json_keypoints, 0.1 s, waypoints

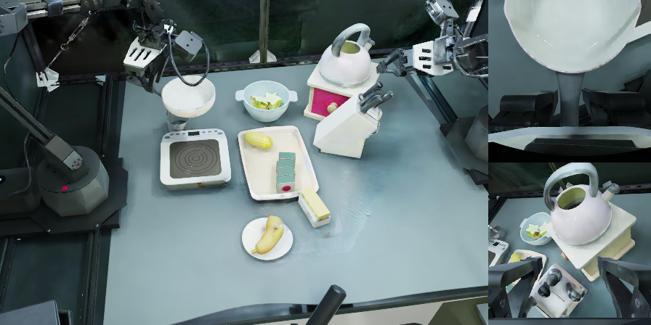R 104 -218 197, 65 51 -57, 34 -86 -37, 62. L 179 290 157, 1 0 -100, -90 43 -1, 26. Camera -663 212 786, 67 -10 -73, -14 -99 0
{"right": {"points": [26.5, -278.8, 265.5, 90.3, -182.8, 212.7, 118.5, -253.5, 182.0]}, "left": {"points": [177.9, 290.4, 276.9, 158.0, 300.3, 156.8, 199.6, 280.3, 157.1]}}

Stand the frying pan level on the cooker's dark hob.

{"right": {"points": [26.4, -278.5, 265.9, 90.2, -182.5, 213.1, 118.5, -253.1, 182.5]}, "left": {"points": [107.9, 289.8, 234.8, 99.5, 294.6, 114.8, 116.9, 284.7, 114.9]}}
